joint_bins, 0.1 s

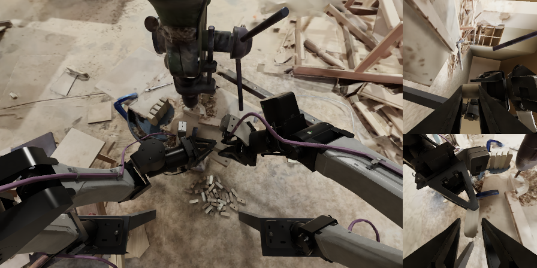R joints 25 81 45 -27 -40 -34, 233 -83 128, 5 73 -68, 94 -27 -22, 36. L joints -49 106 27 67 18 -94, 242 -46 118, 38 -90 -20, 20 -13 97, 23. Camera 96 -15 612, 35 0 -94, 1 -100 1

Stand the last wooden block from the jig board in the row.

128 128 129 126 128 128 105 130 125 126 127 129 128 33
